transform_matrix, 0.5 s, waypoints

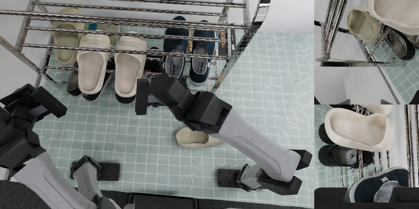R 288 8 309, 66 33 -68, 73 -7 68, 17. L 213 462 313, 84 19 -51, -38 -46 -80, 54. Camera 23 48 915, 30 1 -96, 5 -100 0
right matrix: -0.172 0.731 0.660 0.288 0.942 -0.074 0.328 0.008 0.289 0.678 -0.676 0.309; gripper: 0.017
left matrix: 0.387 -0.384 0.839 0.213 -0.869 -0.455 0.193 0.462 0.308 -0.804 -0.509 0.313; gripper: 0.054

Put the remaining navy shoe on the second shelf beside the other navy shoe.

right matrix: -0.190 0.748 0.636 0.312 0.930 -0.070 0.360 0.007 0.313 0.660 -0.683 0.297; gripper: 0.003
left matrix: 0.385 -0.383 0.840 0.213 -0.870 -0.454 0.192 0.462 0.307 -0.805 -0.508 0.313
